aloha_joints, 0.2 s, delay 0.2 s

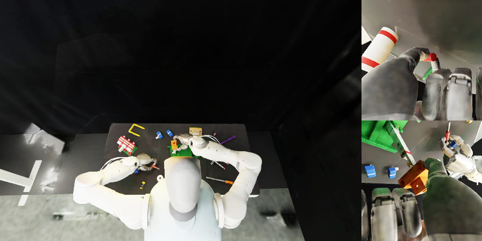R joints 83 -37 -8 98 -77 4 -26, 463 26 165, -6 50 -87, -99 -12 0, 62, tips -44 -60 206, -42 -134 205, -18 -76 102, 2 -78 94, 20 -85 82. L joints 89 -68 -39 99 -102 -15 13, 346 204 44, -15 -36 -92, 91 -41 1, 12, tips -41 90 191, -42 109 193, -20 77 100, 0 79 94, 18 86 83. Camera -91 25 1366, 54 -2 -84, -2 -100 1
[1.553, -1.186, -0.682, 1.731, -1.774, -0.263, 0.236, 0.12, -0.041, 0.090, 0.191, -0.042, 0.109, 0.193, -0.020, 0.077, 0.100, 0.000, 0.079, 0.094, 0.018, 0.086, 0.083, 1.457, -0.642, -0.132, 1.711, -1.341, 0.063, -0.452, 0.65, -0.044, -0.060, 0.206, -0.042, -0.134, 0.205, -0.018, -0.076, 0.102, 0.002, -0.078, 0.094, 0.020, -0.085, 0.082]

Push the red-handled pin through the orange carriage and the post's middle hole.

[1.558, -1.117, -0.576, 1.811, -1.522, -0.248, -0.070, 0.00, -0.041, 0.090, 0.191, -0.042, 0.109, 0.193, -0.021, 0.077, 0.100, 0.000, 0.079, 0.094, 0.018, 0.086, 0.083, 1.457, -0.642, -0.132, 1.711, -1.341, 0.063, -0.452, 0.19, -0.044, -0.060, 0.206, -0.042, -0.134, 0.205, -0.018, -0.076, 0.102, 0.002, -0.078, 0.094, 0.020, -0.085, 0.082]
